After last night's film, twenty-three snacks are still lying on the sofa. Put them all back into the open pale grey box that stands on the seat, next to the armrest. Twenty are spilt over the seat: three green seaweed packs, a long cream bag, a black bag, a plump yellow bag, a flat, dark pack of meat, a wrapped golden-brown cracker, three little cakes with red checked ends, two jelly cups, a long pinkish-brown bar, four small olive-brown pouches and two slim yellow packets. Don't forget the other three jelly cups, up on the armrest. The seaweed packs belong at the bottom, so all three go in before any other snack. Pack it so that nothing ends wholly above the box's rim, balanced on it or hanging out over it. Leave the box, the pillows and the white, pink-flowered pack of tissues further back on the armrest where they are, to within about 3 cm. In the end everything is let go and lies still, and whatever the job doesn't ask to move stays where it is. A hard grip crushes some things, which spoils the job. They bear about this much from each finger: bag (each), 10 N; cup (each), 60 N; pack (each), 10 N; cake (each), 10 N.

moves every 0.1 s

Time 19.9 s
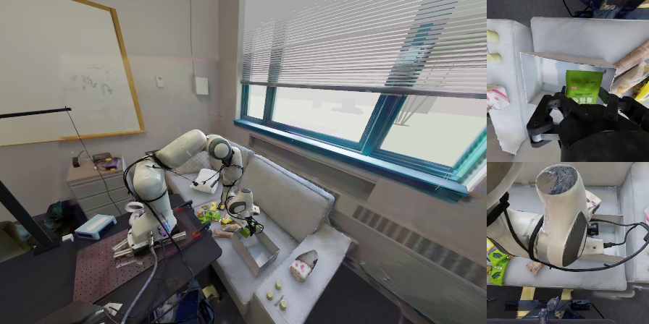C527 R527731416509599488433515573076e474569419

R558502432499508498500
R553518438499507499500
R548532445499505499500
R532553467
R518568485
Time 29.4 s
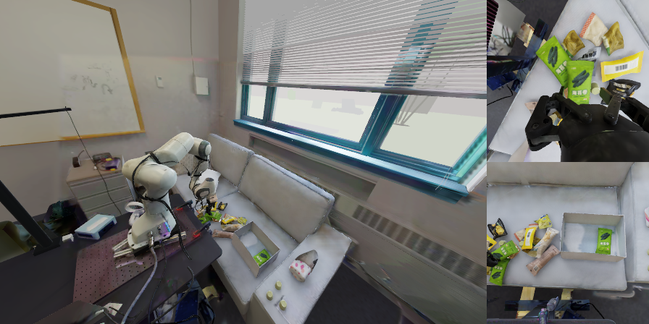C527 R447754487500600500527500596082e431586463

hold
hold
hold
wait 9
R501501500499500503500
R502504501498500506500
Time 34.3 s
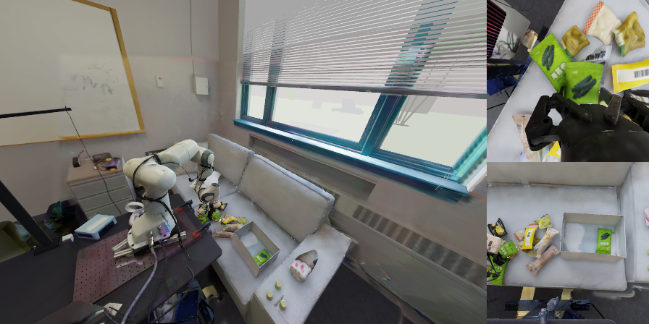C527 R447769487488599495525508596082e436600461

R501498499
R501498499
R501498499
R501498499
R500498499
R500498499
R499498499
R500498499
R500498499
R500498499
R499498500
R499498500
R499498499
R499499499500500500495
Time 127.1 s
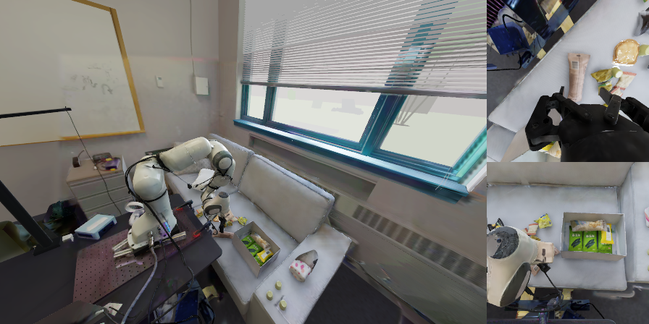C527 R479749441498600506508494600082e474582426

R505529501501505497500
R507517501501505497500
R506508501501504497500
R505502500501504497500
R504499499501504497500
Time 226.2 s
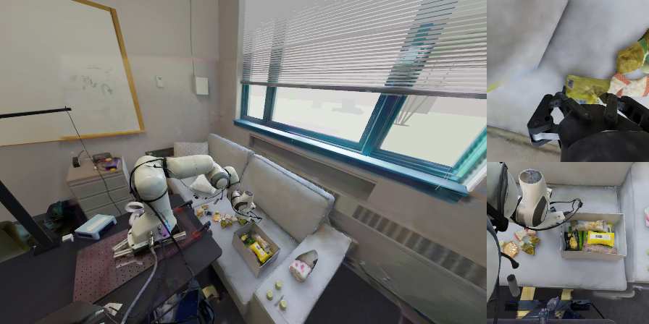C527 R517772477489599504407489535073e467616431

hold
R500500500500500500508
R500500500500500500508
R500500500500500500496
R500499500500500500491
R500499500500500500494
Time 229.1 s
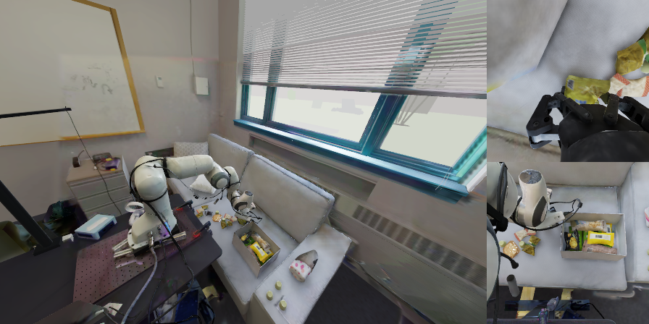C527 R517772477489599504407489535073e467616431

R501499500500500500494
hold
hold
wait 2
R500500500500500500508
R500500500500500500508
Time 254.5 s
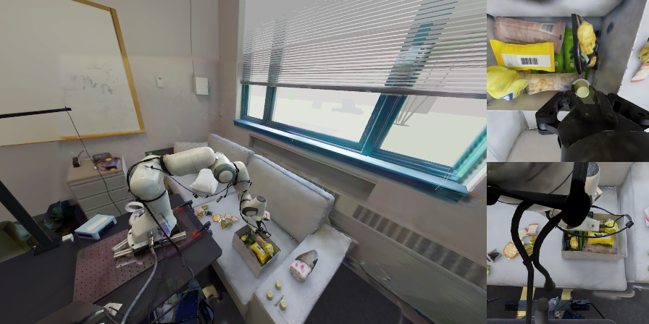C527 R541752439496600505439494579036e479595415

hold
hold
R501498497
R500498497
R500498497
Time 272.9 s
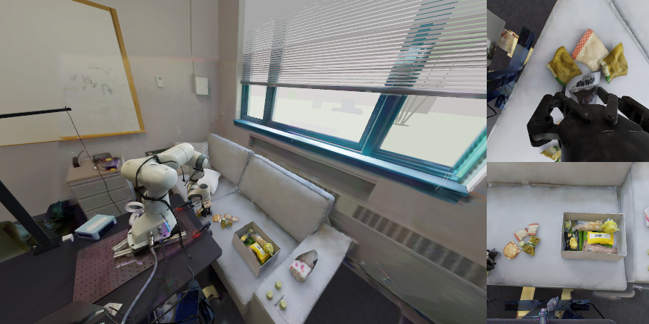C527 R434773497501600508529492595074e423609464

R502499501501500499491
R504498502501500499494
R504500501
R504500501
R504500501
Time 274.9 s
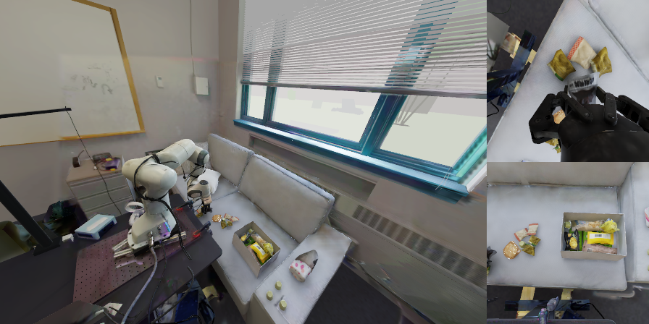C527 R434763498500600510529491595066e427600464

R502487494
R501488496
R500491497
R500494498
R500498499
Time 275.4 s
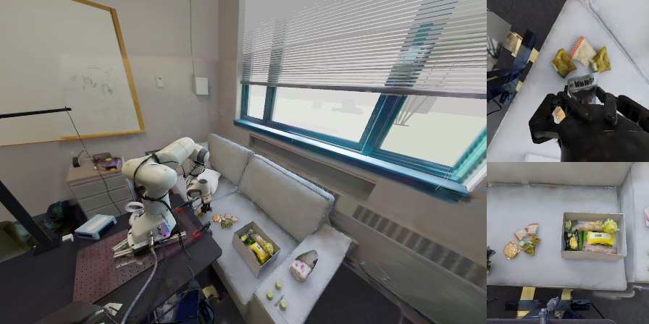C527 R435760497502600509529491595066e427596464

hold
R501503500
R500503501
R500503501
R500503501
R500503501
R500503501
R500503501
R500503501
R500503501
R500503501
R501502502
R501502502
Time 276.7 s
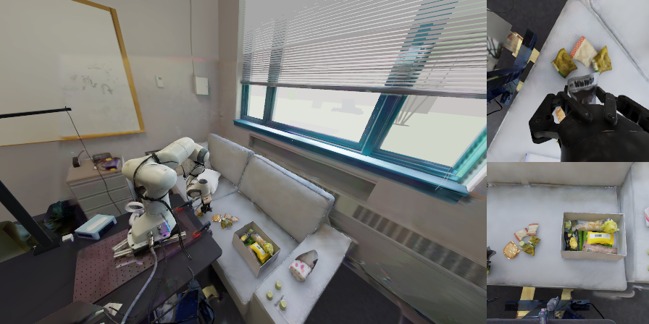C527 R435760496502600509529491595066e427596464

R501501502
hold
R501493501
R501486500
R504472500
R506459499
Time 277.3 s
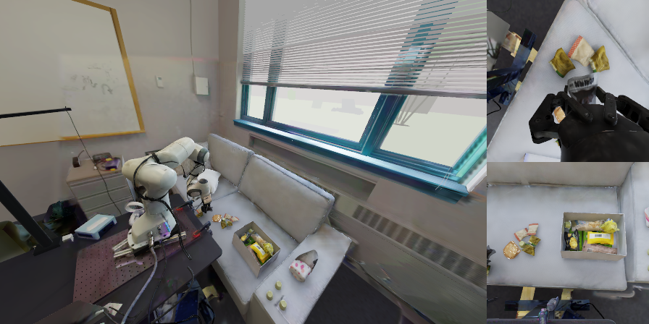C527 R435759498502599510530490595066e428595464

R511443493499498500500
R516432486498495500500
R529428471497491500500
R539427457496488500500
R551440442496485501500
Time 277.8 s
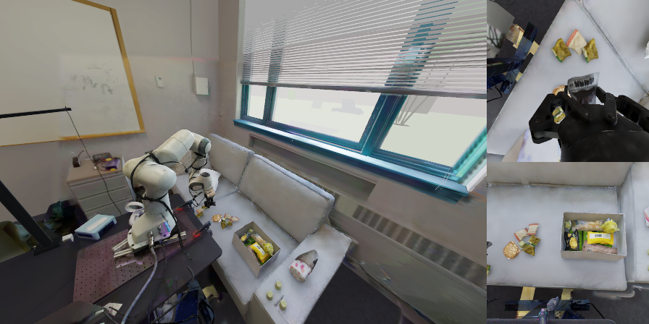C527 R445740495505599510522489597066e433578460

R557452432495483502500
R560468426495481502500
R558479426496479502500
R556485428496478502500
R555488430496477502500
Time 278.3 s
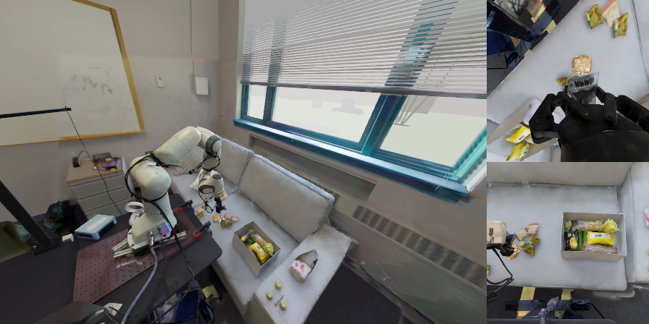C527 R468733473503600507503493600066e452568446

R555489432496476501500
R554489434496476501500
R554489436496476502500
R554489436496476502500
R555489437496476503500
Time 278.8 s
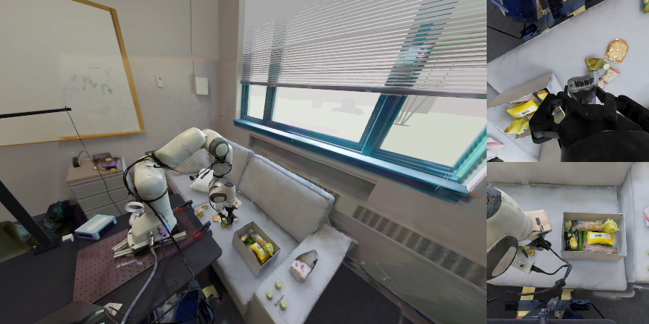C527 R494732446503600504472497596066e467566428

R557490438497477503500
R559491439497478503500
R560492439497480502500
R558494441497482502500
R555495444498483502500
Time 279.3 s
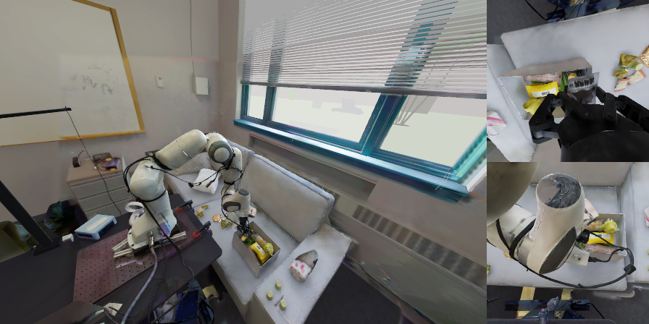C527 R518731423502600501449500586066e476566412

R548506451498486503500
R543518456498488503500
R529534470498492502500
R517548481498494502500
R506552492498496502500
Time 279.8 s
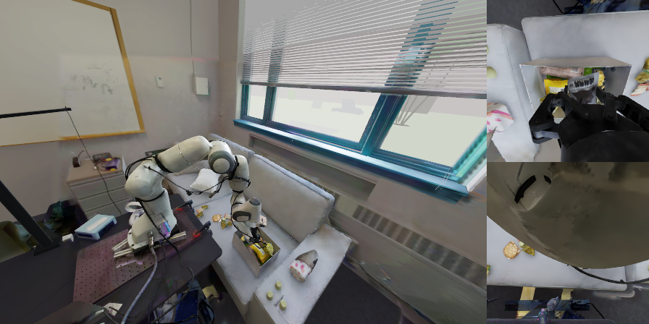C527 R531737409501600501441500581066e481573401

R502552498498497502500
R502544499499497501500
R504536499
R505526499
R505519499
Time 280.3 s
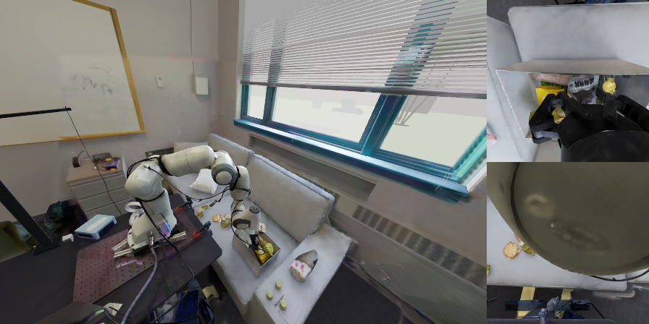C527 R530751409499600501440499580066e483587401

R504510499
R503505499
R502501499
hold
hold
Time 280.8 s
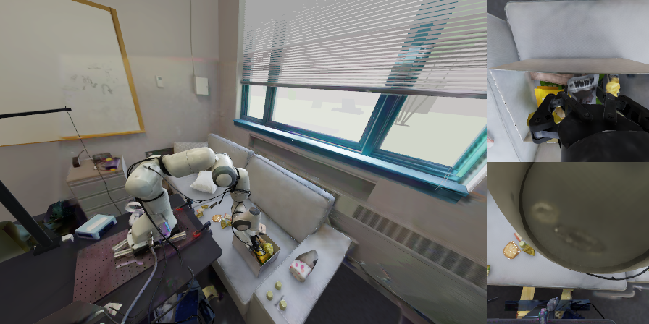C527 R531754409500600501440499580066e483590401

R500500498499498500508
R500500498499499500508
R500492498499500500506
R500483497
R500467498
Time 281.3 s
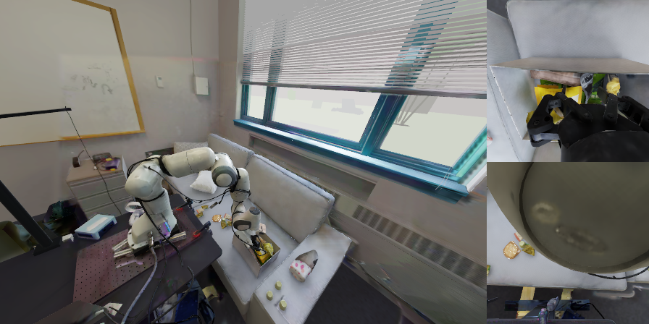C527 R532754410500600501439500579074e483590401

R498452499
R497437512498501501509
R495427525498501503509
R495431549497501505507
R495438567495502506500
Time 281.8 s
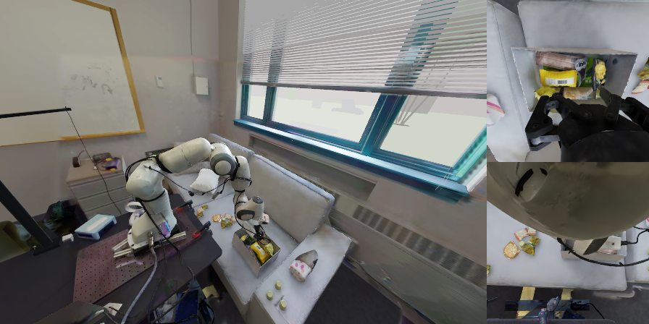C527 R537736419501600501437500578082e480575406

R496448578494502506500
R498456582493503506500
R501463577494503506500
R505468569495504505500
R507473555496504504500
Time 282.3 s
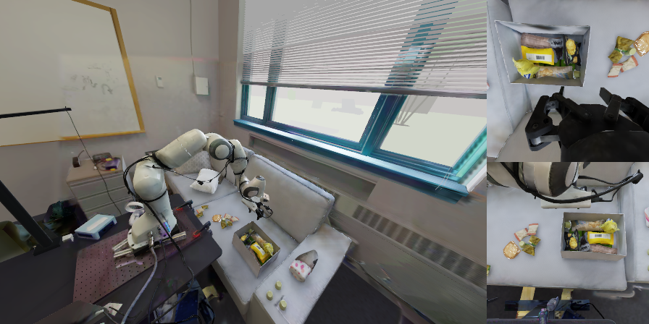C527 R538721450495600495436501577082e472568422

R507478545497504503500
R505484531497504503500
R503489523498504502500
R501495513498504502500
R499499506499504502500
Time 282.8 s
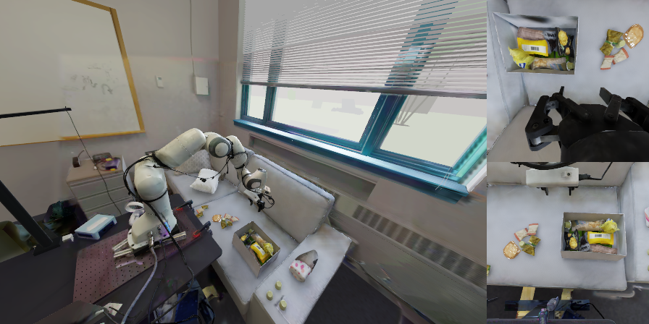C527 R540715460494600493436501577082e469568427

R498501502499504502500
R497502501499504502500
R497501502499504502500
R497500503499504502500
R498500503499503501500
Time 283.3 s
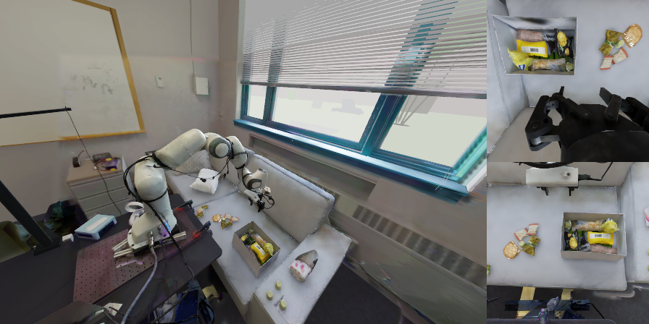C527 R540715460492599493438501578082e469568427

R498500502
R498500501
hold
hold
hold
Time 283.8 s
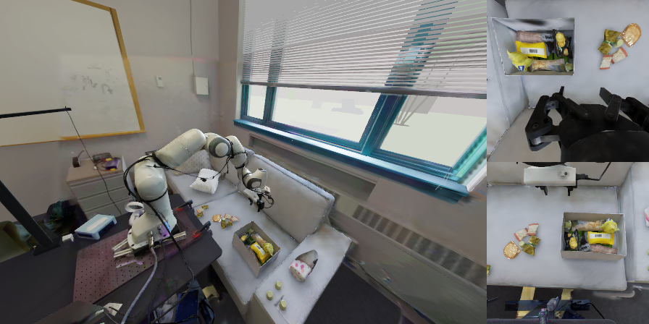C527 R540715461492599492439501579082e468569428

hold
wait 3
R491503502501501500500
R482506504
R463513508501505498500
R448518512501507497500
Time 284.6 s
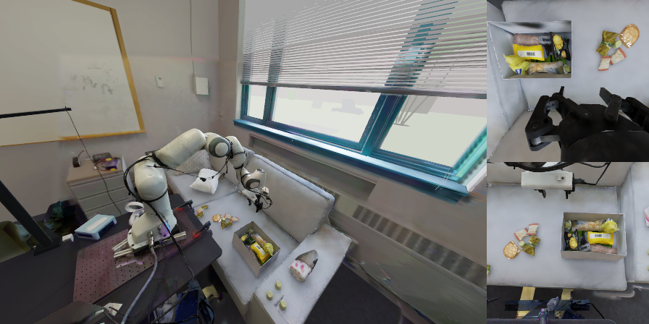C527 R537717461491599492441501580082e468569429

R430524516502512495500
R418525517502515494500
R412524516502518494500
R410523514502520493500
R411522513503521493500
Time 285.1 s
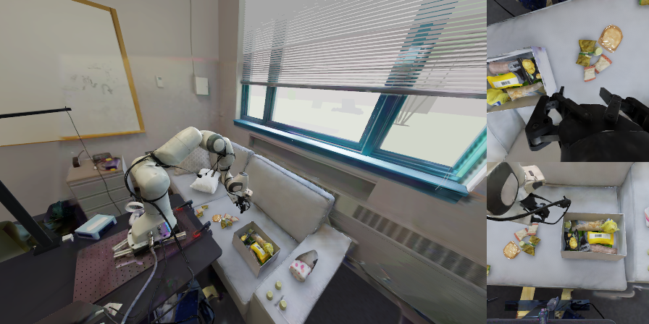C527 R506730470496600495459503591082e458569441

R412522513503521493500
R413524513504521493500
R414526514504520493500
R415528514504519494500
R416529514504517494500
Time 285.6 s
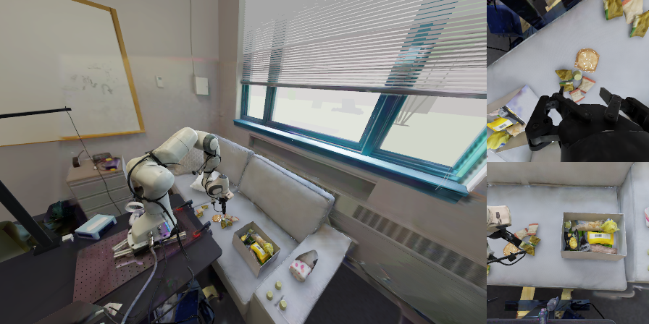C527 R476740477501600498482502598082e446573453

R427533513503512495500
R438538511502508496500
R459541508502505497500
R476544508502503498500
R491538507503502498500
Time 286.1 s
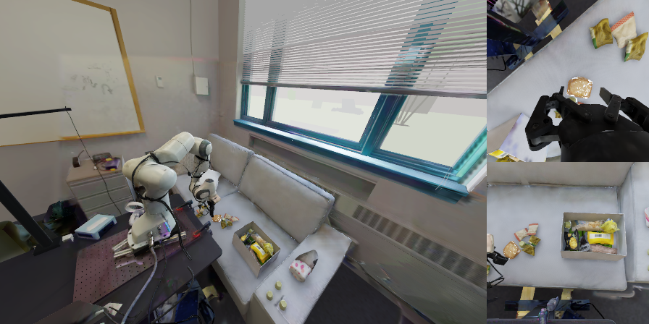C527 R451754480504600498493502600082e432586462

R500532506503501499500
R502520506503501499500
R501510507503501499500
R501503507
R500500506
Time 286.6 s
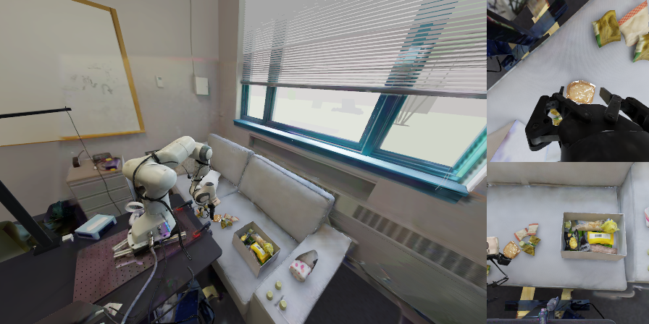C527 R452761481505600498494502600082e432594462

R499499505
R499499503
R498500502
R498500501
hold
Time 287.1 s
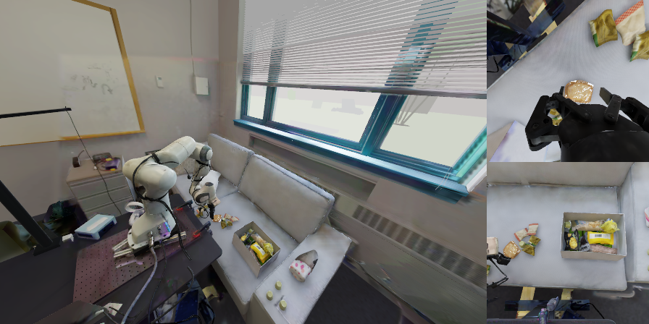C527 R452761482505600500494500600082e433594462

hold
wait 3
R498502500500500500500
R497504500500501501500
R496506500500502501500
R495508501500503501500
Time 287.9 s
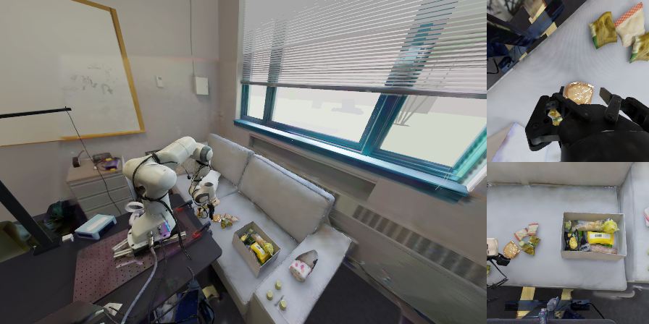C527 R451762481505600500495500600082e433595462

R496509502500504501500
R496510503500505500500
R497511504500504500500
R499512503
R500513503
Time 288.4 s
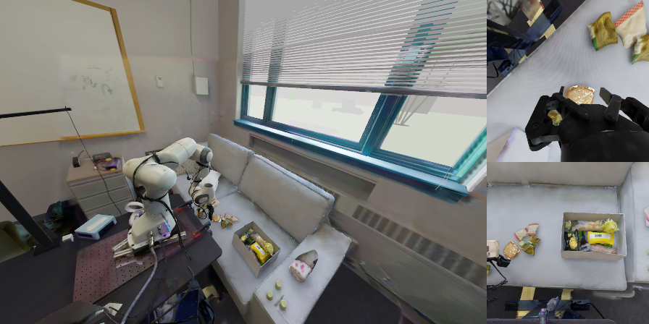C527 R449764482504600501498500600082e433597462

R500513503
R500512503
R501512503
R501512503
R501512503
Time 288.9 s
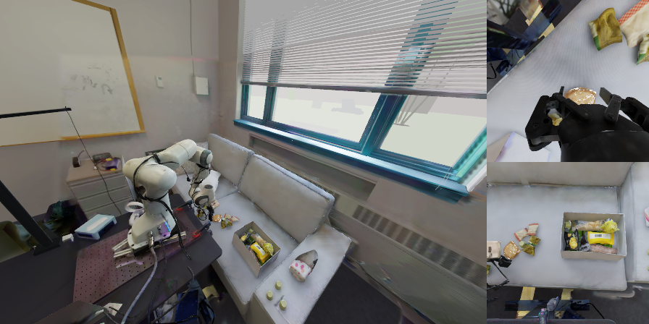C527 R449767482504600501498499600082e433601462

R501513502
R501510502
R501510502
R501510502
R501509502
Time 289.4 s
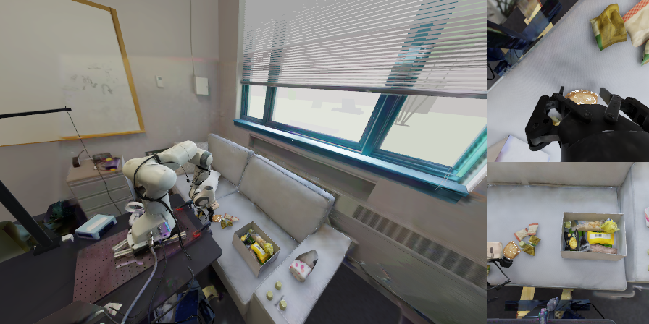C527 R449770482504600501499499600082e433603462

R501510502
R503508502
R505506502
R506505502
R508504501
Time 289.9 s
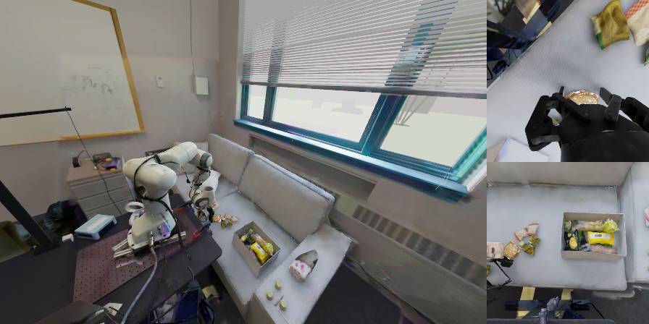C527 R450772482504600501499499600082e433605461

R509503501
R509503500
R507503500
R505503500
R503503500
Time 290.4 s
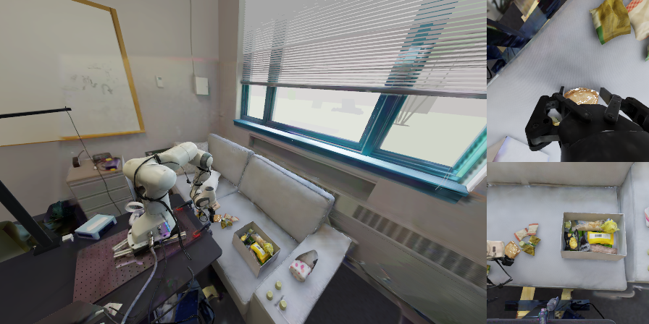C527 R452772482505600502499498600082e433605461

R502503499
R502503500
R501502500
hold
hold
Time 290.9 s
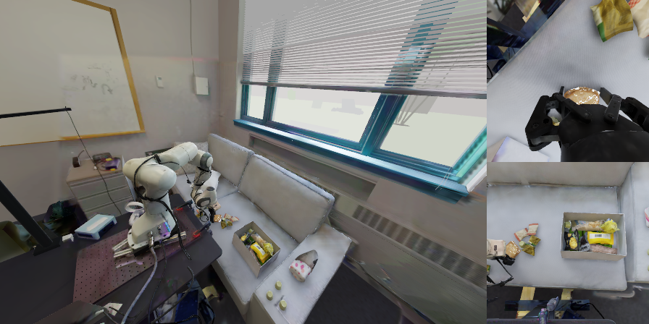C527 R452773482504600500499500600082e433606461

R499500500499500500495
R499500500500500500495
hold
hold
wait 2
R500500499500502500505
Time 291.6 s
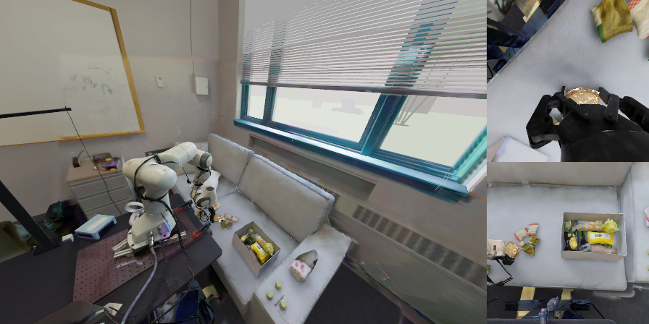C527 R452773482504600500499500600078e432606461

R499500499500503500505
R499500499500502500496
R500500500500502500494
hold
R500501498
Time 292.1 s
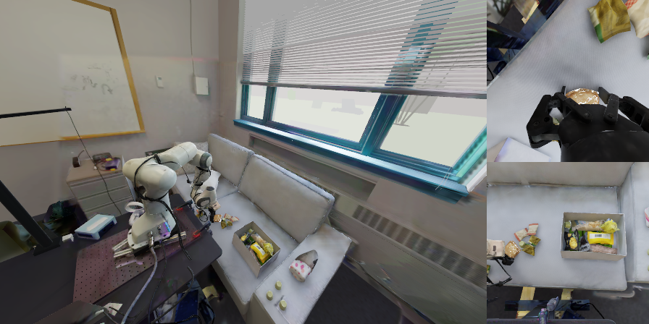C527 R452773483504600500502500600077e432605461

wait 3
R500493499
R500486499
R499474499
R499462499
R499458499
R499458499
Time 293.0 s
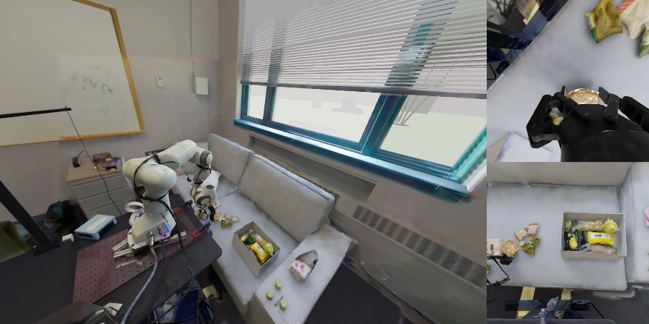C527 R452769483504600500502500600077e433602462

R498466498
R497475496
R497483496
R497487496
R497489498
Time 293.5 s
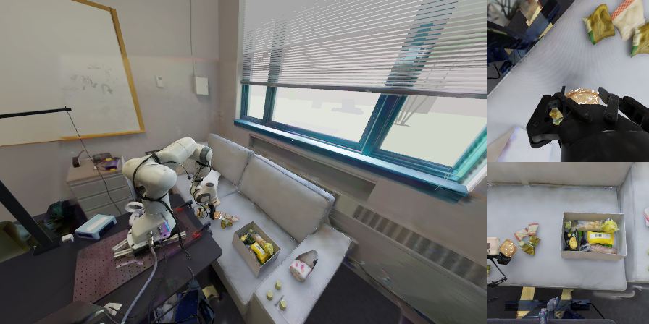C527 R452763482504600500502500600077e433596462

R498489499
R498489500
R498491501
R498494501
R499498500
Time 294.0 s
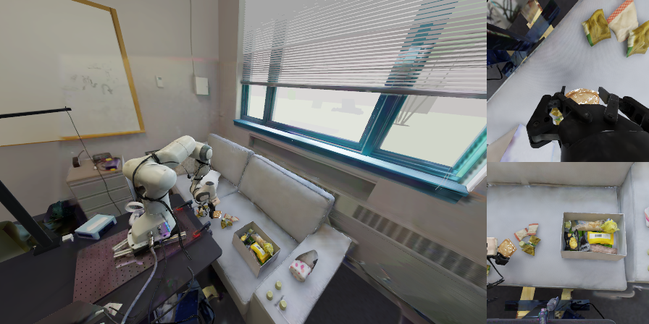C527 R451760482504600500503500600077e433593462

hold
R501503500
R502503500
R502503501
R501503501
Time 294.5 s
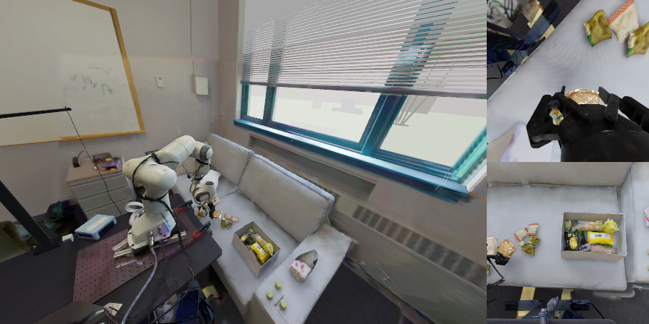C527 R452759482504600500502500600077e433593462

R501503501
R500503502
R500503502
R500503502
R501503502
R501503501
R501502501
hold
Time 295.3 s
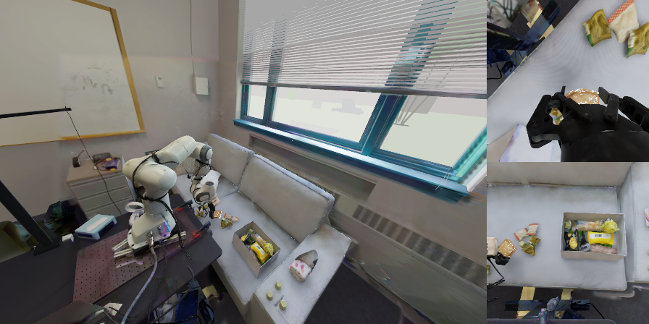C527 R452760482504600500502500600077e433593462

hold
hold
R501492500
R501485499
R503470498
R504456495
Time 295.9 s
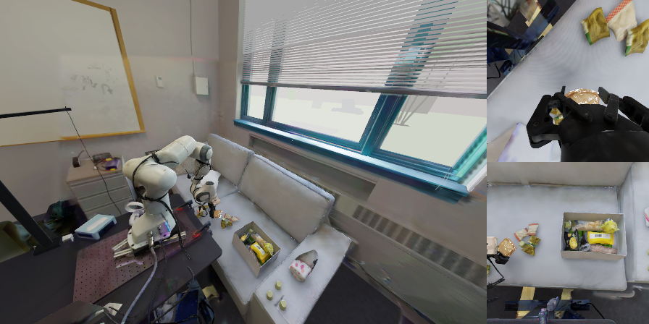C527 R452759483505600501502499600077e433593462

R510440487499497501500
R515428479498495501500
R528426463498492502500
R539428449498490502500
R549443434497487503500
